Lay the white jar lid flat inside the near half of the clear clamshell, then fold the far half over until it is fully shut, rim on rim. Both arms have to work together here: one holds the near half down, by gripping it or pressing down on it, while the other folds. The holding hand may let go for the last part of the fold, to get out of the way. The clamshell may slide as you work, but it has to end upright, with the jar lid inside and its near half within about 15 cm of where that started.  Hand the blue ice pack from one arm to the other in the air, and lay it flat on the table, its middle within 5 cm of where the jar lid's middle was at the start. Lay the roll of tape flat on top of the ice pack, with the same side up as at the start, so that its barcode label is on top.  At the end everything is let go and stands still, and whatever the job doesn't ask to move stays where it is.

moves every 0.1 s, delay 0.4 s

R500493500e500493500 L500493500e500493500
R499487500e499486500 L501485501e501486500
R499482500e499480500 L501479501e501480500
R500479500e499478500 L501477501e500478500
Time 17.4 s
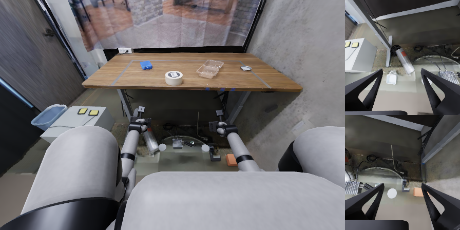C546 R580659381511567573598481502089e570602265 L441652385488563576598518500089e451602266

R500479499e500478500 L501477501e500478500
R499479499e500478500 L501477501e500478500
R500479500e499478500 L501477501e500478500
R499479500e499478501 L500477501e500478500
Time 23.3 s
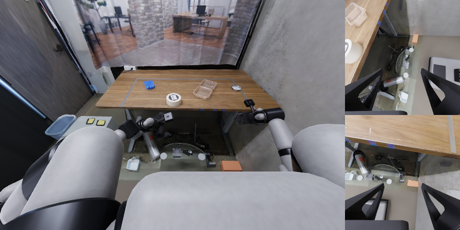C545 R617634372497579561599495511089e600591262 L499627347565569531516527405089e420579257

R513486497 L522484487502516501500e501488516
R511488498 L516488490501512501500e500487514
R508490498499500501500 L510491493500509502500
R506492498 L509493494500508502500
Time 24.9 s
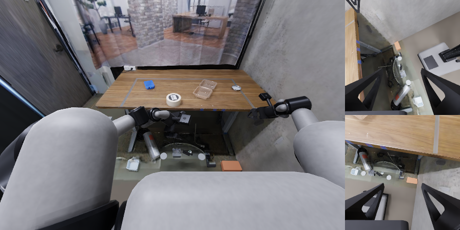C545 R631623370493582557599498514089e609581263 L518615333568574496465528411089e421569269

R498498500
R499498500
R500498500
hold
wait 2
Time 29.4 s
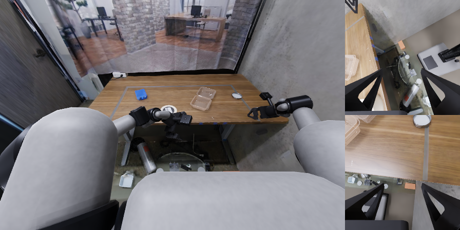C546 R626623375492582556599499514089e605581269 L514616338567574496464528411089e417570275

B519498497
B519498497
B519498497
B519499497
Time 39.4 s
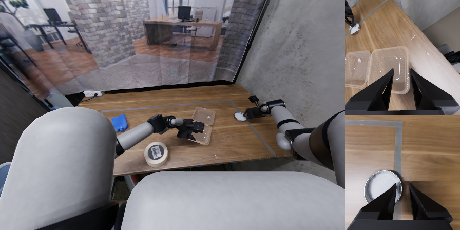C545 R631643386493583556599499514030e593571288 L531628331567574495463528411039e429581273

R500500500500500500500
R500500500
R502503498
R506504495
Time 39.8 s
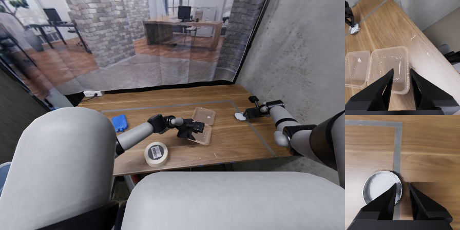C545 R632643387493582557599498514030e592569290 L531628331567574495463528411039e429581273

R503500497
R503501496e502504497
R502501497 L499502500
R503502497e500497501 L499505499
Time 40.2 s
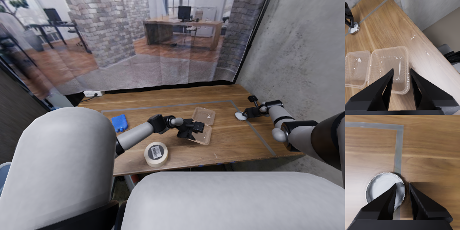C545 R631643388493581558599498515030e591568291 L531628331567574495463528411039e429582273

R502500498499501500470 L498512498
R502499498499501500470 L499516496
R500498500500500500485 L500518497
L501516498
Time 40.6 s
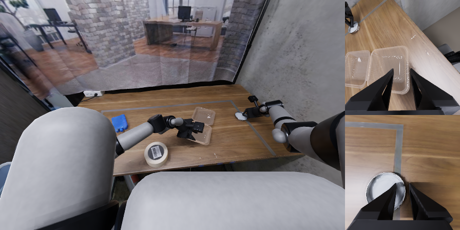C545 R631643388493581558599499515030e591568291 L530629331567574495464527411039e430582273

R498496499 L502508500500500499461
R497492498 L502503499500501499461
R499485497 L502499500501501499476
R503480496 L500499500501500500492
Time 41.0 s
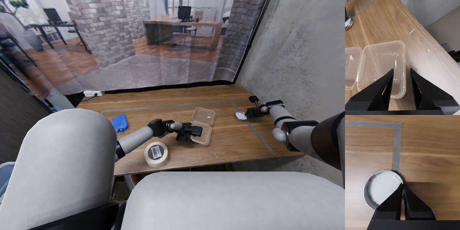C545 R632643388493582557599499514004e592568290 L529637330567574495464527411039e430584272

R502480498 L500499500500500500492
R500485499 L500498498500501500492
R499492499 L500499498
R499493499 L500498498
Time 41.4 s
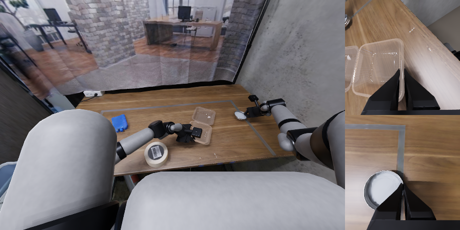C545 R629639386491582557599501515004e595571286 L530638330567574496464528411009e431585271

R499491499
R499489501
R499488501
R499489500
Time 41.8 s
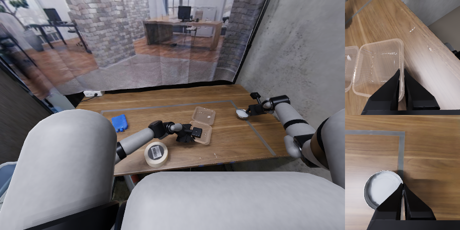C545 R629636386491582557599500514004e598572282 L530638330567574496464528411009e431585271

R500492501
R501494501
R501494501
R501494501
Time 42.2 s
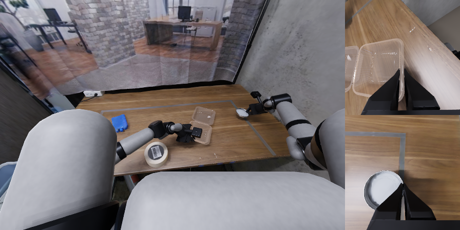C545 R628633385491582557599500515004e599572281 L530638330567574496464528411009e431585271

R501495502
R501496502
R501495502
R500494502
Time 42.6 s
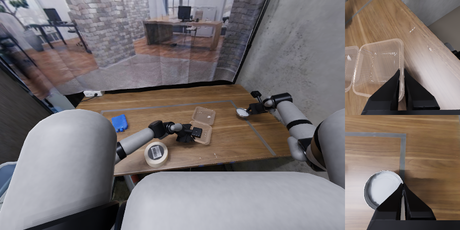C545 R628632385491582556599500515004e600572281 L530638330567574496464528411008e431585271

R500497501
R500496501
R501498501
hold
hold
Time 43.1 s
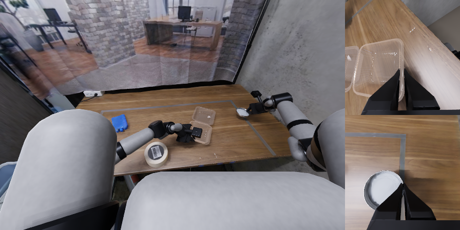C545 R628632385492582557599500515004e600572280 L530638330567574496464528411008e431585271

hold
R493497497
R486496494500498500497
R475494490500495500497
R473495484499495500497
R474495485499496500497
R474496486500496500497
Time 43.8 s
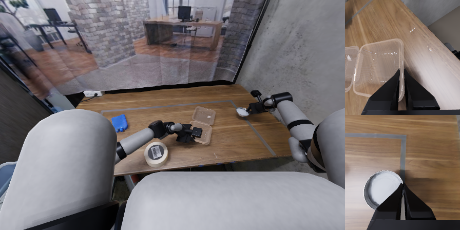C545 R624630385491582557599500517004e601573278 L530638330567574496464528411008e431585271

R471496485500495500497
R468496484499495500497
R482499490
R482499491500498500497
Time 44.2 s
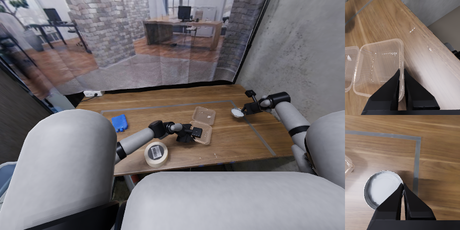C545 R613628380487582556597499523004e603578271 L530638330567574496464528411008e431585271

R475499488500497500497
R464500485500494501497
R480501490499497501497
R480501490499498501497
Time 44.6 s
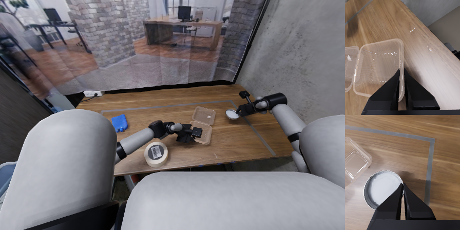C545 R604627376485582555596499528004e603581267 L530637330567574496464528411008e431585271

R472500488500497500497
R462500485500495501497
R478502490499497501497
R477502490499497501497
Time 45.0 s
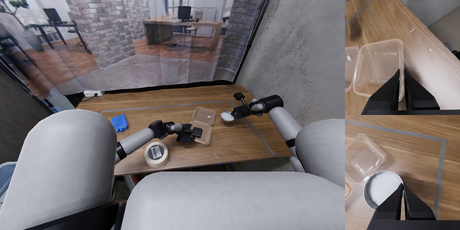C545 R594627371482583554594499533004e603584263 L530637330567574496464528411008e431585271

R470500488500496501497
R460501485500494501497
R476503489499497501497
R478501490499497501497
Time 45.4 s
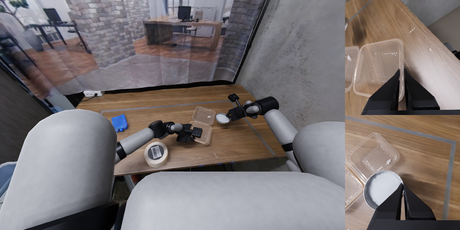C545 R584626367480582553593499537004e601588261 L530637330567574496464528411008e431585271

R472500488499497500497e498502498
R462499486500495501497
R476500490500496501497
R480500491500497500497
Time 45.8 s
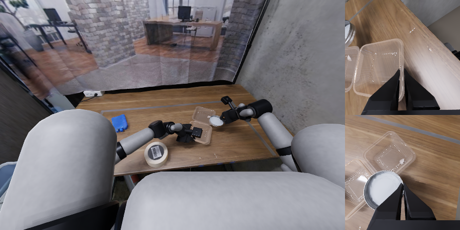C545 R573627363477582552591499542004e599590259 L530637330567574496464528411008e431585271

R473501488500497500497
R463501485500495501497
R468507487500496500497e497501500
R473513489500497500497e499499500
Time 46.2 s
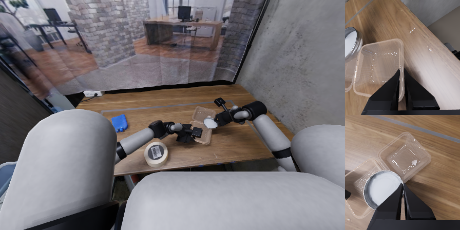C545 R562627358474582551588500547004e598592259 L530637330567574496464528411008e431585271

R483509493
R497514498
R499518500
R500522498e504496499
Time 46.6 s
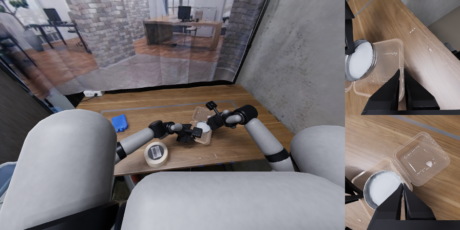C545 R547629352469582548585501553004e595594258 L530637330567574496464528411008e431585271

R501516498e505495500
R502511499
R500508500
R500509499
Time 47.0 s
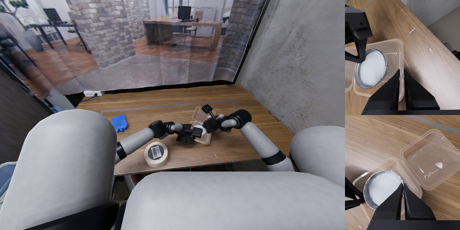C545 R546635352469581549585501552004e595594257 L530637330567574496464528411008e431585271

R501509500
R501509500
R500506500
R500505500499499499514
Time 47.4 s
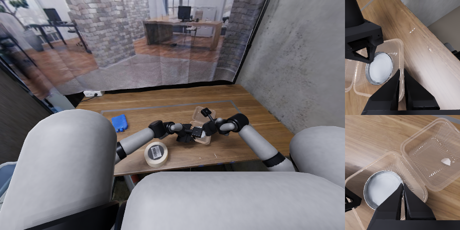C545 R546639352469582549585501552004e596593257 L530637330567574496464528411008e431585271

R500506500499499500510
R500505500500499500507
R503505500
R504504499
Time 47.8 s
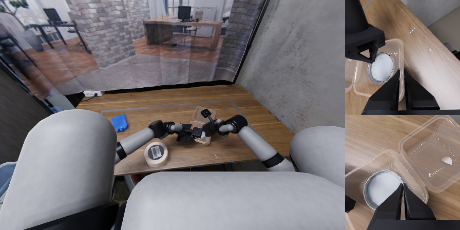C545 R546641352470582549585501552005e596593257 L530637330567574496464528411008e431585271

R503504499
R503503499
R503503500
R503503500
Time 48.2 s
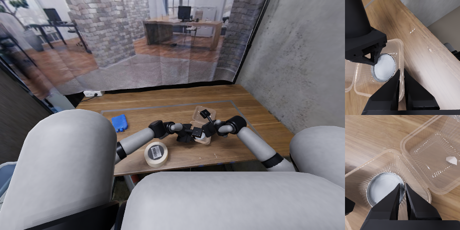C545 R545642352469581549585501553012e596593257 L530637330568574496464528411008e431585271

R503502500
R503502499
R503502499
R502501500
R502501499
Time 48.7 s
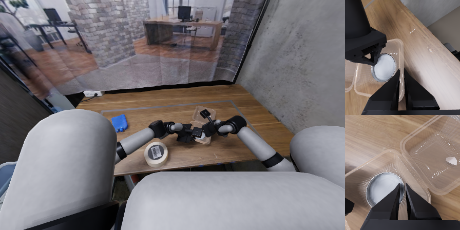C545 R546642352469581549585500553012e597593257 L531637330568573496464529411008e431585271

R503496499
R503490498
R503478496
R504468496499500501500
R504466497500501506514
R508472498499504509514
R514484496497508512509
R512491495496509515500
R511492496496510516500e496507486
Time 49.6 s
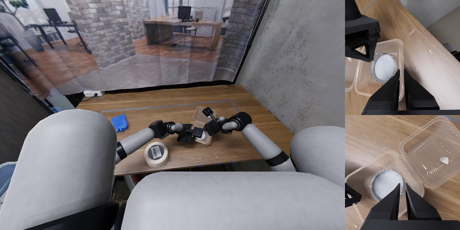C545 R549633351468582548585503552018e598593256 L531637330568573495463529412008e431585271

R511492496496510517500e496506488
R518493499497511515500
R518493499497512515500
R513493498496511516500
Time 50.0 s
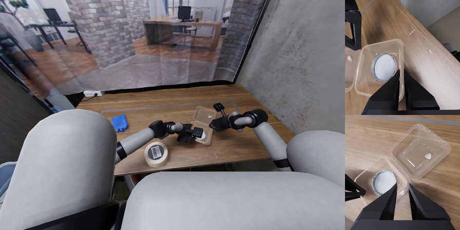C545 R556628350460578548589521540027e597595252 L531637330568573495463529412008e431585272

R513492499497511516500e488508496
R511495504497511516540e488507501
R507497507497511515540
R501498513497512515530
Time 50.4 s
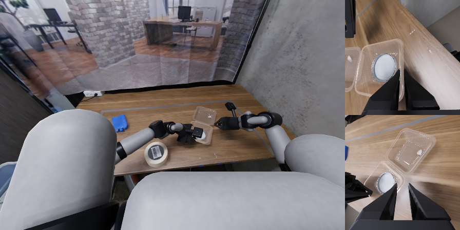C545 R565626350453572552588540524027e593599248 L531637330568573495463529412008e431585272

R496498517497511516510
R495497520498511516500e476507517
R497497520498512515500
R497497520498512515500
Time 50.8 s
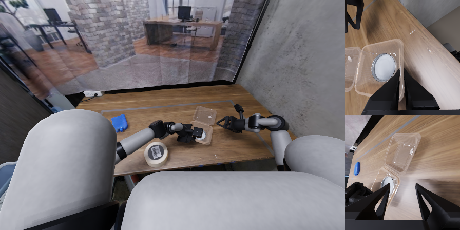C545 R569628352449565556581558506068e586603250 L531637330568573495463529412008e431585272

R497497520499512516500
R497496520499512516500
R498497520498511515500
R493496520500508512500
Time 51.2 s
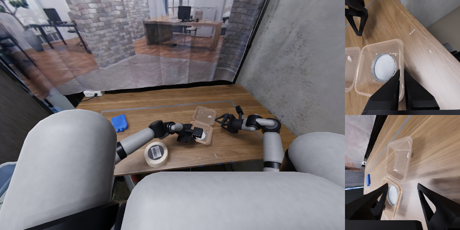C545 R569630358446558561567573490070e576606256 L531637330568573495463529412008e431585271

R491496520501505508500
R491497517502502503500
R490498517503499499500
R488495517504497498500
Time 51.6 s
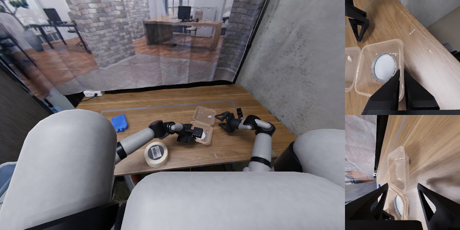C545 R568632365445549568549584478070e567607263 L531637330568573495463529412008e431585271

R492496516503498497500e500495509
R492492513505497496500e501496506
R488487512507494495500
R489481507509491491500
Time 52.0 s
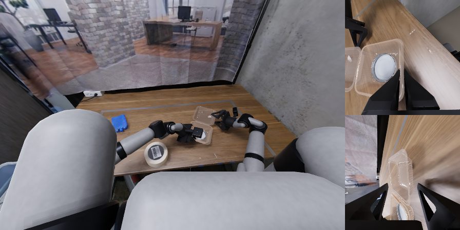C545 R565634371445548568548585479070e565606266 L531637330568573495463529412008e431585271

R496475503511491489500
R496471500513490488500
R494475496512489488500
R494478491512489488500
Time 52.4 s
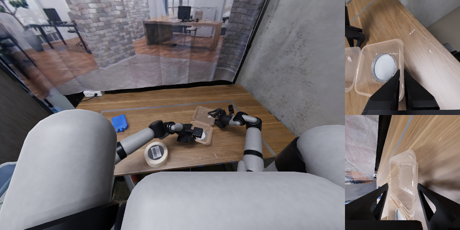C545 R561633374444549567557581487070e569605267 L531637330568573496463529412008e431585271

R494479489511489489500
R493480487511489489500
R492480486512489488500
R490482483512489488500
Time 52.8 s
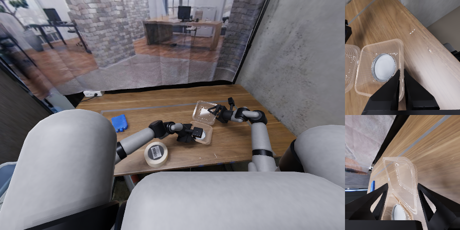C545 R560623374443548567570571509070e578603263 L531637330568573496463529412008e431585271

R489485481511489489500
R489487478511488489500
R488489477511488489500
R488491476511488489500
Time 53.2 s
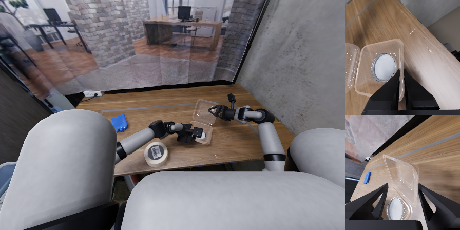C545 R559617368442548566578554530070e587601256 L531637330568573496463529412008e431585271

R487493474511488490500
R487495473510488491500
R488498476509490492500
R489498482506492494500
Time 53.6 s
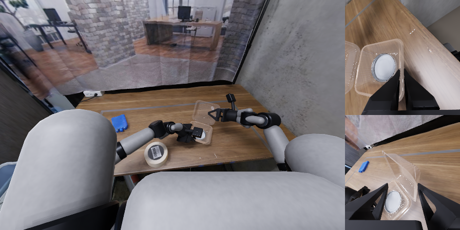C545 R556614360441548564580535548070e595597247 L531637330568573496463529412008e431585271

R490499484505493496500e511489488
R491497487505494496500e511488489
R492498488505495496500
R493496490505495497500
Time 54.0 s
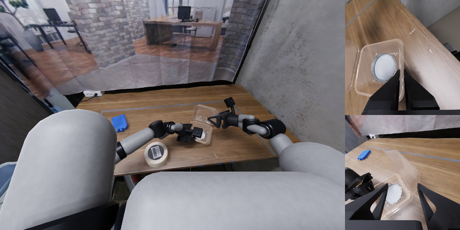C545 R553614352439548563577518561070e601594238 L531637330568573496463529412008e431585271

R493496490504495498500
R493496491504496498500
R493496492504496498500e508490495
R493496493503496499500e509489497
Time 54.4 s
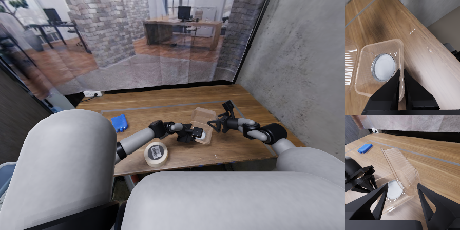C545 R552615348438548562574510566070e604591234 L531637330568573496463529411008e431585271

R493495495
R494495497
R494494498
R494494498
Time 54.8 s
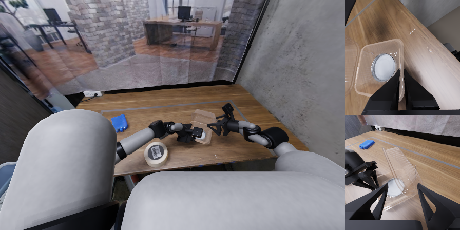C545 R551616345437549561571504570070e606589232 L531637330568573496463529411008e431585271

R494494498
R494494498
R494494499
R495494499
R497495500
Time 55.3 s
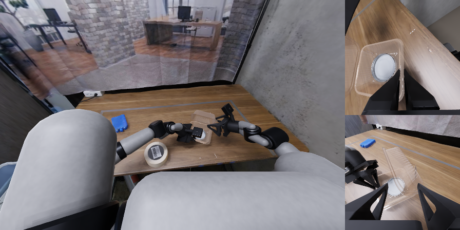C545 R551616345437548561571504571070e607587232 L531637330568573496463529411008e431585271

R498497499
R499498500
R499498501
R500498500
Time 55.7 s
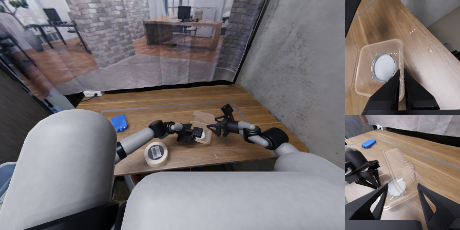C545 R550616344436548560571505571070e606588232 L531637330568573496463529411008e431585271

R501498500
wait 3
R505499498
R511499496
R522502493
R528506490497501499500
R529504498495501496460e508488497
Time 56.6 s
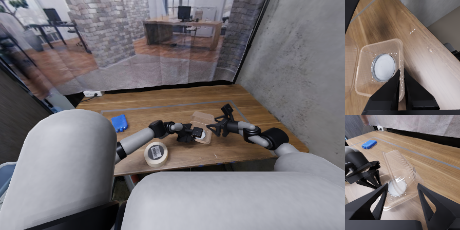C545 R550614345436547561571504571070e606587231 L531637330568573496463529411008e431585271

R527503507494501495460e514483511
R525499518493501492460
R522494526493501491465
R516492529493501491481
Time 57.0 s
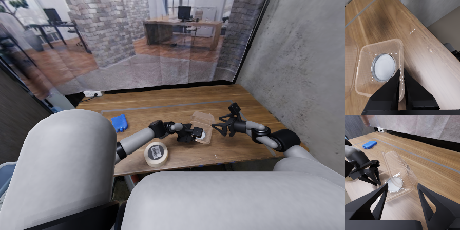C545 R558612343436547561570503571056e608585229 L531637330568573496463529411008e431585271

R512493527493501491500
R498495525495502492500 L500499500500500500529
R486496523496502492500 L500499500500500500529
R478498518497502493500e495491536 L497491500500500500522
